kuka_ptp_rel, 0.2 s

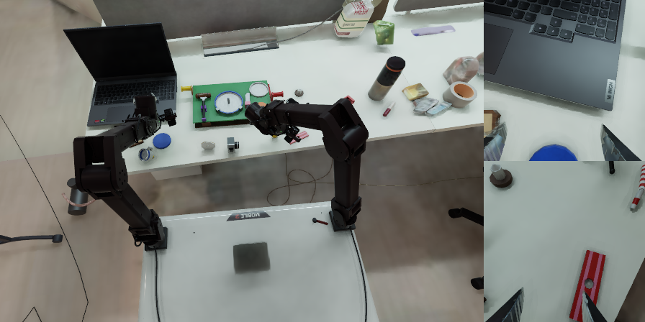R joints 36 111 74 -49 47 89, 359 -187 57, 44 -56 -70, -80 -60 -2, 49. L joints -4 96 54 -5 -11 -11, 432 315 67, 65 14 -74, 22 -97 2, 83. Camera -198 31 886, 46 -3 -89, -10 -100 -2

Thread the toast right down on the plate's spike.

R: PTP_REL {A1 -0.35, A2 0.81, A3 0.47, A4 -2.91, A5 -0.33, A6 4.61}
R: GRIP(48.9)
L: PTP_REL {A1 3.32, A2 -1.80, A3 -2.20, A4 0.20, A5 1.78, A6 1.71}
L: GRIP(83.9)
